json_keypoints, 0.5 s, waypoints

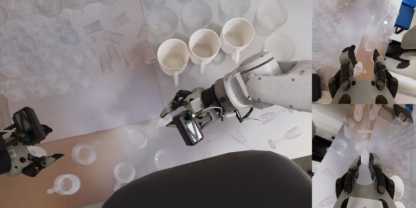R 320 -37 127, -7 83 -55, 91 28 30, 23. L 308 229 170, 17 -68 -71, -95 -32 7, 48. Camera 189 18 971, 20 -4 -98, -21 -98 0
{"right": {"points": [328.2, -136.5, 193.5, 299.9, -42.8, 120.7, 339.3, -30.8, 133.6]}, "left": {"points": [287.7, 310.7, 255.3, 276.4, 218.0, 172.7, 340.4, 239.4, 167.7]}}

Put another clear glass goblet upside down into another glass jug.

{"right": {"points": [309.6, -130.8, 206.5, 299.5, -30.0, 141.3, 319.5, -30.0, 141.2]}, "left": {"points": [307.1, 187.1, 243.3, 275.9, 74.0, 200.8, 344.4, 76.4, 199.3]}}
